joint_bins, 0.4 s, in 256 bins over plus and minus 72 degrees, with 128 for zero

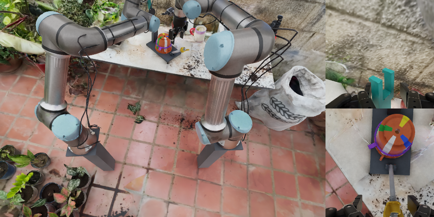R joints 102 -74 85 -101 -88 149, 560 -150 189, -2 3 -100, 68 -73 -4, 78. L joints 51 -55 71 -160 -71 -211, 820 18 304, 80 -23 -56, -11 -96 25, 52. Camera -355 -7 947, 49 -4 -87, -4 -100 2

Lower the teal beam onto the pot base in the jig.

122 129 127 129 127 121 226 122 124 132 129 133 138 152
